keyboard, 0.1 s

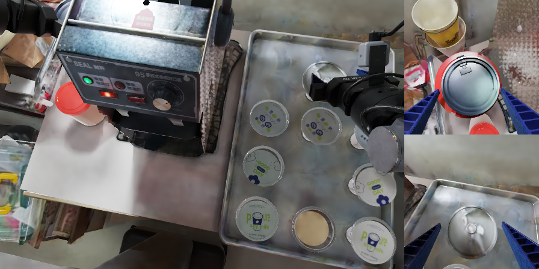R 280 566 284, -6 62 79, 100 0 8, 102. L -311 472 381, 32 78 54, 85 1 -52, 103. Camera 710, -5 97 25, 100 5 0

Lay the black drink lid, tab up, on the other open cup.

L> f2
